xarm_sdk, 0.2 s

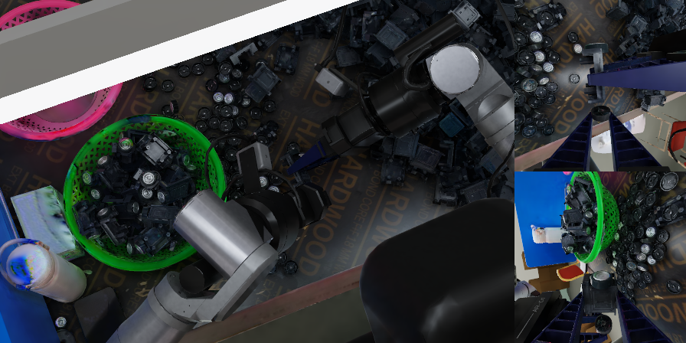R 358 -40 151, 4 86 -50, 8 -51 -86, 40. L 301 -39 147, 22 -54 -81, -11 -84 53, 23. Camera 100 142 1211, 25 -11 -96, -41 -91 0
right.set_servo_cartesian([357.6, -40.0, 151.0, -120.4, -5.3, 0.2])
right.set_gripper_position(328)
left.set_servo_cartesian([301.2, -38.7, 146.6, 146.6, -13.9, 1.8])
left.set_gripper_position(191)

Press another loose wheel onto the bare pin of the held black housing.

right.set_servo_cartesian([357.7, -40.1, 151.1, -120.4, -5.2, 0.1])
right.set_gripper_position(120)
left.set_servo_cartesian([306.9, -41.2, 148.0, 145.6, -13.3, 4.0])
left.set_gripper_position(34)
